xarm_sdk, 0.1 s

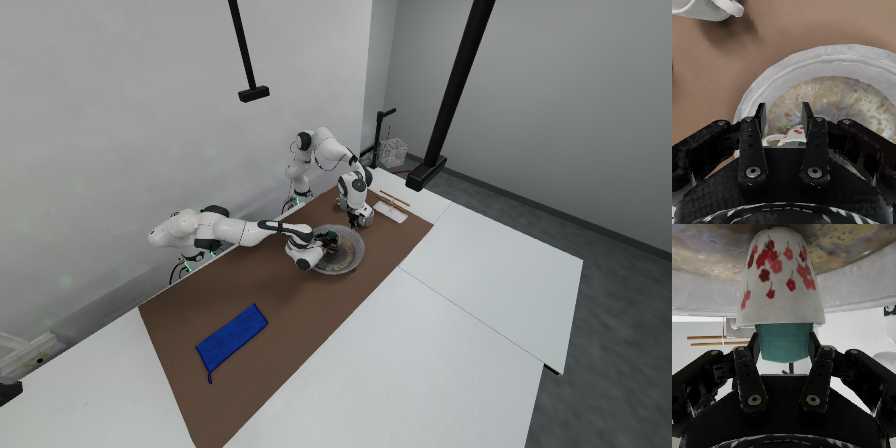R 545 203 107, -33 86 -38, -94 -34 3, 54. L 604 313 160, -16 10 -98, 82 -54 -19, 40. Camera 1180 -403 1127, -48 49 -72, 71 70 0
right.set_servo_cartesian([545.5, 203.3, 107.4, 174.9, 67.4, -74.9])
right.set_gripper_position(524)
left.set_servo_cartesian([604.5, 313.2, 160.0, -169.0, 0.2, 56.4])
left.set_gripper_position(388)

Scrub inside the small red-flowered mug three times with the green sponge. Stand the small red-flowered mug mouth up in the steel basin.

right.set_servo_cartesian([547.5, 208.0, 108.3, 175.2, 68.0, -75.0])
right.set_gripper_position(140)
left.set_servo_cartesian([604.6, 313.1, 160.0, -169.0, 0.2, 56.4])
left.set_gripper_position(392)
